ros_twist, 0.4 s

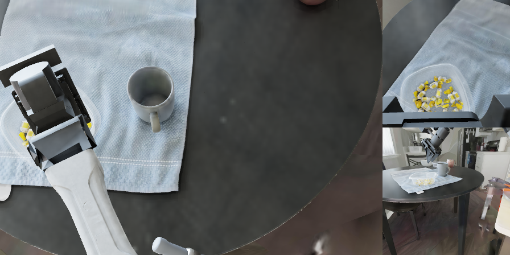R 563 122 146, 70 14 -70, 21 -98 1, 42. Camera 162 -10 1003, 35 -9 -93, -26 -97 0

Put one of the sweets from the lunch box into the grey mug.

twist: {linear: {x: 0.009, y: 0.030, z: -0.026}, angular: {x: 0.00, y: 0.04, z: 0.06}}
gripper: {position: 0.042}
